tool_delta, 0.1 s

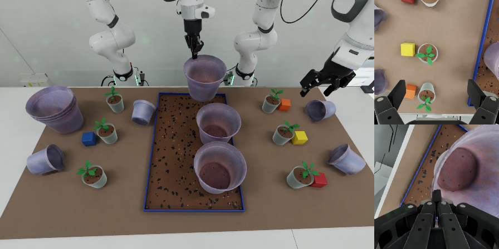R 46 511 766, 10 99 -13, 48 -16 -86, 2. L 462 462 468, -3 100 1, -100 -3 -7, 88. Camera 802, 2 81 58, 100 -2 0

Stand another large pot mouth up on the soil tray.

R531507555498499483498
